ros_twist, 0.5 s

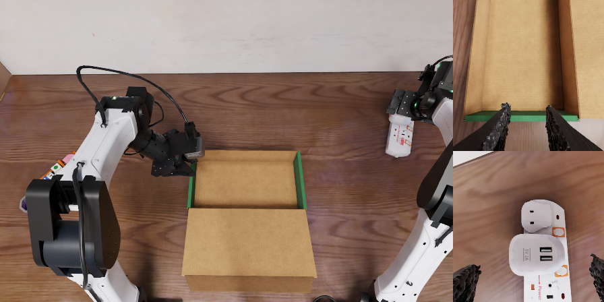R 532 -476 102, 58 -20 -79, -35 -94 -2, 92. L 328 132 143, -4 -61 -79, -100 2 4, 30. Camera -13 41 818, 50 1 -87, 0 -100 -1

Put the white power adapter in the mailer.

right_twist: {linear: {x: -0.001, y: 0.000, z: -0.001}, angular: {x: 0.00, y: -0.01, z: 0.00}}
right_gripper: {position: 0.093}
left_twist: {linear: {x: -0.001, y: 0.001, z: 0.000}, angular: {x: 0.00, y: 0.00, z: 0.00}}
left_gripper: {position: 0.030}
